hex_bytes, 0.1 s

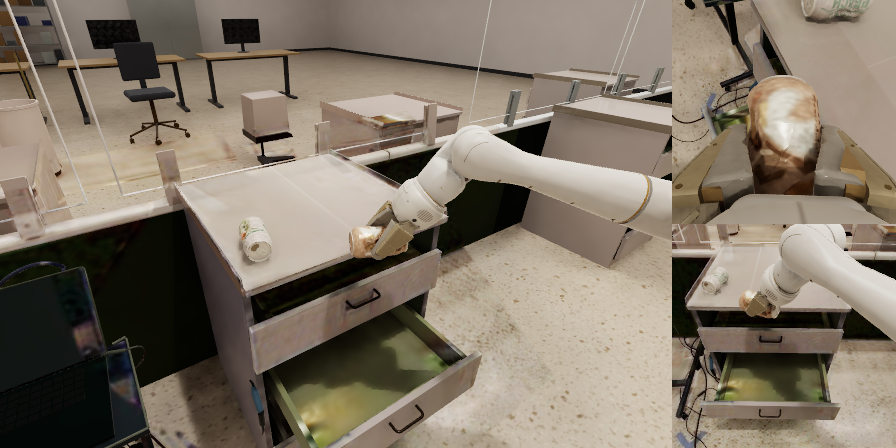R 84 414 639, -66 75 5, -12 -16 98, 60. Camera 1244, 0 50 86, 100 0 0

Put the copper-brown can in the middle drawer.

78579382C7EA80B816B29
